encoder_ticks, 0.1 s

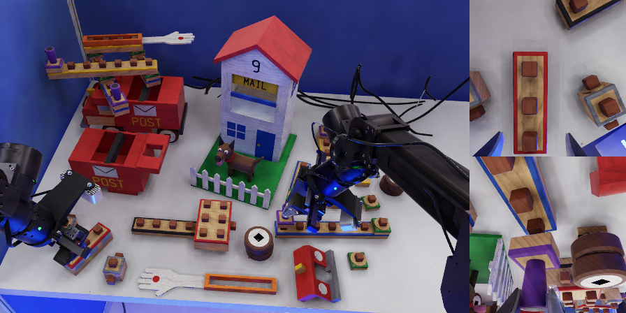R joints 11 123 103 -55 -26 119, 451 -136 88, 14 47 -87, -96 27 0, 18. L joints -3 100 69 -37 11 28, 387 247 75, 29 -23 -93, -55 -83 3, 44. Camera 8 -6 701, 68 -4 -73, -2 -100 3
2178,3444,3223,1427,1752,3405,18,2011,3190,2829,1622,2178,2362,44

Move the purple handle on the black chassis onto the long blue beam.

2178,3442,3222,1428,1751,3406,0,2010,3190,2824,1643,2170,2376,45
